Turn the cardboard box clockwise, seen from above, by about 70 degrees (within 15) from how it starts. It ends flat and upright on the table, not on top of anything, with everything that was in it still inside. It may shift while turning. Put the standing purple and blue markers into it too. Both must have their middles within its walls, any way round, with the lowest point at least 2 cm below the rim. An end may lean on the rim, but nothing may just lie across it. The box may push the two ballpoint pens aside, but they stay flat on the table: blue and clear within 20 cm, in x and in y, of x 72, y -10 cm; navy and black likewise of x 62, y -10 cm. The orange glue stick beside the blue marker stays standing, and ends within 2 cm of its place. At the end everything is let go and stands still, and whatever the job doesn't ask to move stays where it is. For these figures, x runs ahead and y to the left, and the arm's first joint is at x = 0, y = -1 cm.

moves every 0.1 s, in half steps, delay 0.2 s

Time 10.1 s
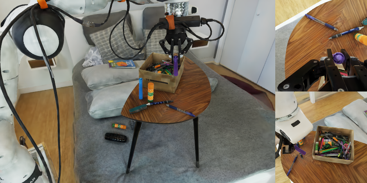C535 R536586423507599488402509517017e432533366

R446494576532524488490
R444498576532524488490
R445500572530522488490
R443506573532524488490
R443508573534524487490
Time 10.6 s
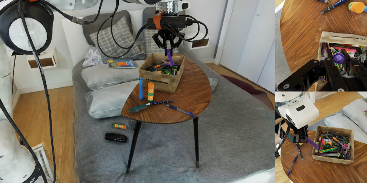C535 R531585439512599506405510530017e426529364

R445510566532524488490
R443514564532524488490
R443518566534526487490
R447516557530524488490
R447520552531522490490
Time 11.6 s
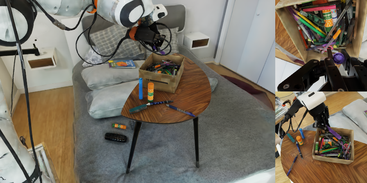C535 R519591468529589535417506555017e415524362

R470510505519512494490
R471510501517512495490
R472508498515510495490
R472506498513510496490
R473506500513510496490
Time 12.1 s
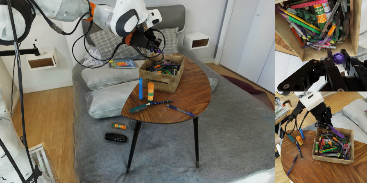C535 R518595472534584542421502561017e414523362

R474502498511508496490
R475500495509506495490
R478496490507504496490
R479494488505504496490
R479492488
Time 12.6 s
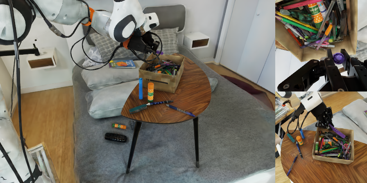C535 R516597474537582545423500564017e413523362

R479490488
R481494487
R485500486
R493504490
R500506494
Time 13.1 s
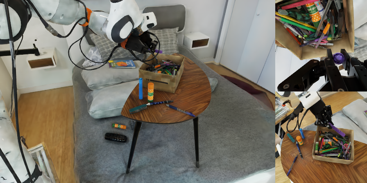C535 R514596474538580546424499565017e412522360

R506504498
R507502502
R508500504
R506500505
R504500505
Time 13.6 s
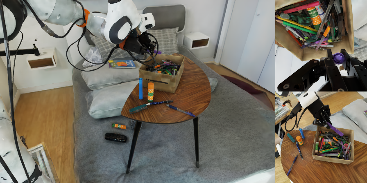C535 R513596472539580546424500565017e410522359

R504500505
R504500505
R504500505
R504500505
R509522510
R513540515
R516550516
R513542515
R510536512
R507528508
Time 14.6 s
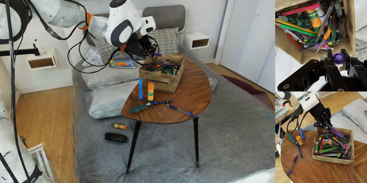C535 R514601473539580545424500565017e412523361

R506522506
R506520505
R503520503
R503520501
R503520501
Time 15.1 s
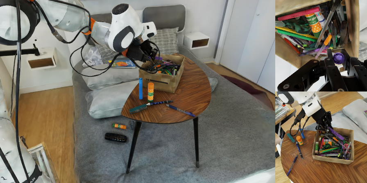C535 R515606475539580546424500565017e415524363

R503520501
R502514499
R499510498
R499504498
hold
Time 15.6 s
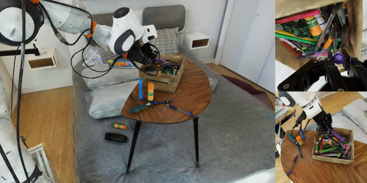C535 R516609475539580546424500565017e416525365

hold
hold
R499500496
R499502496
R497502497
R497502497
R497502497
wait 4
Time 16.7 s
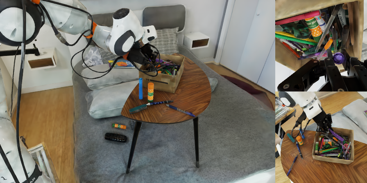C535 R516610475539580546424500565017e416525365

hold
R499498498500500500524
R499498498500500500524
R499498498500500500524
R499498498500500500516
R499498498500500500507
hold
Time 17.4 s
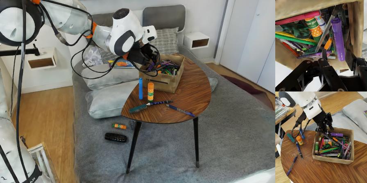C535 R516610475539580546424500565038e416525365

hold
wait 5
R496486493497504505500
R493470485497508509500
R487460471492518521500
R481454460489524531500
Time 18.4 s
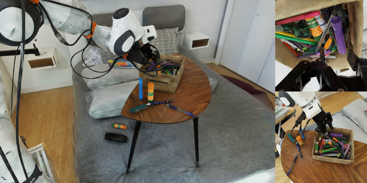C535 R516609475539580546425499566042e416525364

R479456454487530538500
R479460452487532540500
R479472452487534540500
R477480455488534542500
R476486457489534543500
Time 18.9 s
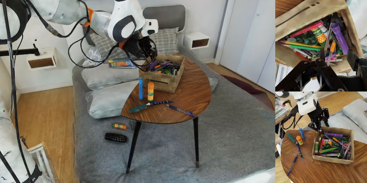C535 R513602466530589535437491577042e412522360

R476488457489534543500
R478488459489534543500
R478490459491534543500
R478492459491534545500
R479496460491534545500
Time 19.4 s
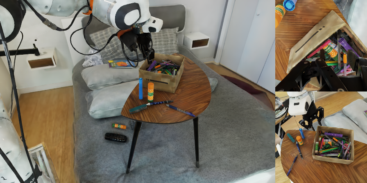C535 R508600454514597522459486590042e412522358

R482498464491534545500
R483502466491534545500
R484504469491534545500
R484506469491534545500
R485508471491532545500
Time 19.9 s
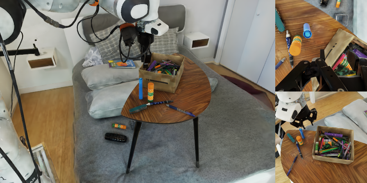C535 R504599442494599514485485598042e414522358

R485508473491532545500
R492504488494522533500
R493506492495522531500
R492506496495520531500
R491506497495520531500
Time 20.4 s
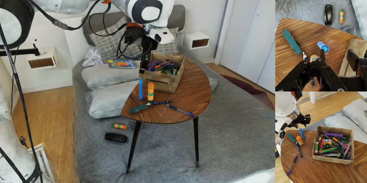C535 R500601433475596511507491599042e419524359

R496508499496518528500
R499510503497516524500
R498510507498512521500
R499510509498512521500
R497510509500512521500
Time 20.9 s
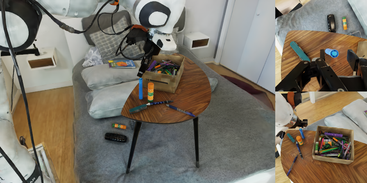C535 R499604429463592511520497598042e423526360

R499508511500510519500
R502502512500506515500
R502498514501502510500
R502494518502500508500
R502492518502500508500
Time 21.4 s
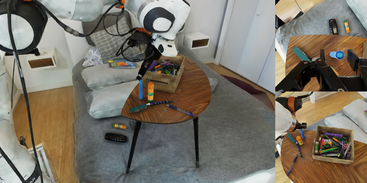C535 R498606428458590511527501596042e425527361

R500492519502500508500
R500494519502500508500
R503496516504500505500
R506498511
R504498507
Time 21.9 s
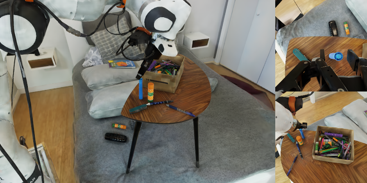C535 R498606429456589512527501596042e426528361

hold
hold
hold
hold
R497500499
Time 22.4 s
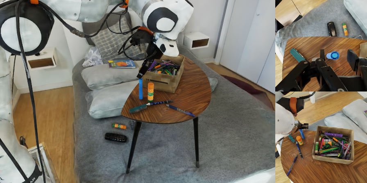C535 R499605430455588513527500596042e428529362

R497500497
R497500497
R497500497
R497500497
R497500497
R496520501
R495536504
R495548506
R500544506
R504542507
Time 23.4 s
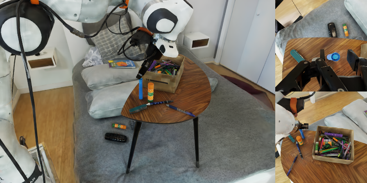C535 R498607430454588512527501596042e428529362

R506538506
R509538508
R509536508
R509536508
R509534508
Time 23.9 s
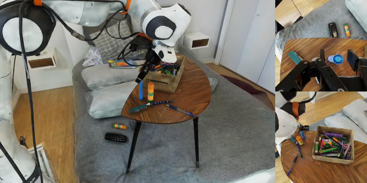C535 R497612430453588512528502596042e428530362

R507534508
R507528508
R507522508
R509518508
R509514508
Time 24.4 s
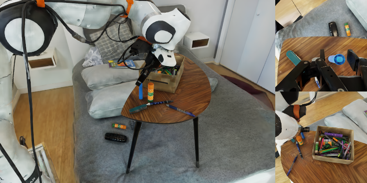C535 R497616430453588512528502596042e428530363

R506512506
R504508505
R501504504
hold
hold
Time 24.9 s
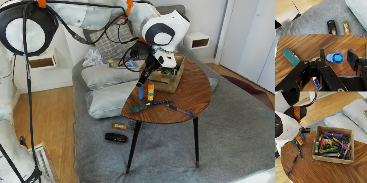C535 R498618431455588513527500596042e429530363

hold
hold
hold
hold
hold
hold
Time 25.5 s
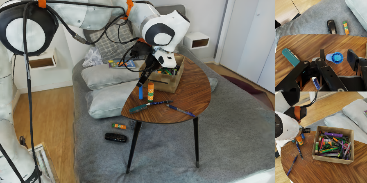C535 R498618431455588513527500596042e429530363

R499500498500500500460
R499500498500500500460
R499500498500500500461
R499500498501500502471
R499500498501500502481
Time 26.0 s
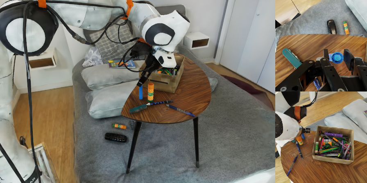C535 R498618431455588513527500596024e428530363

R499500498498500501483
R497500499498500501483
R497500499498500501483
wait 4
R500474500
R500448500
R506404505501492491490
R512368511503486482490
R520356517505478471490
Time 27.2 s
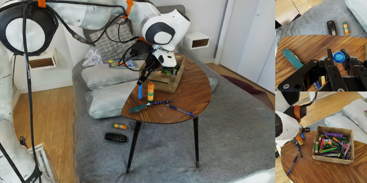C535 R498616432455588513526500596017e428530363

R524360524507470464490
R529386531508466460490
R534412535508464458490
R542440541509464457490
R551456547511464455490
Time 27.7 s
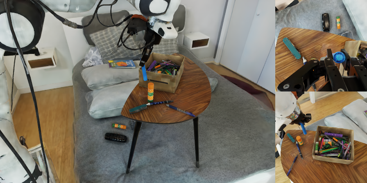C535 R501593436469594512512491599017e423527362

R554470550511464455490
R554476552510462453490
R552482553510462453490
R550488551510462453490
R547496550511464455490
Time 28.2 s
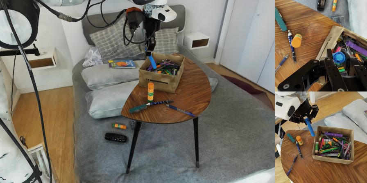C535 R509586446492599515487484598017e420526362

R547502548511464455490
R544508547511464455490
R542512546510462453490
R539516544510462453490
R536518541508462453490
